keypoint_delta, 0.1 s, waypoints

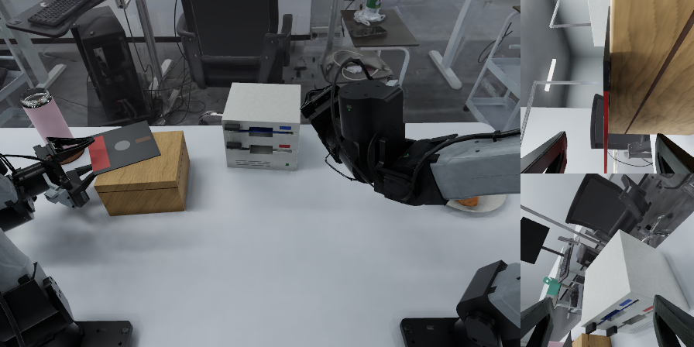R 107 354 504, -19 22 96, 55 83 -8, 78. L -357 469 525, 77 1 64, 0 100 -2, 67. Camera 563, -1 71 70, 100 2 0

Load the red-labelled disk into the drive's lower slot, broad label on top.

R595441488393567427483513501 L498498503500496501500505501
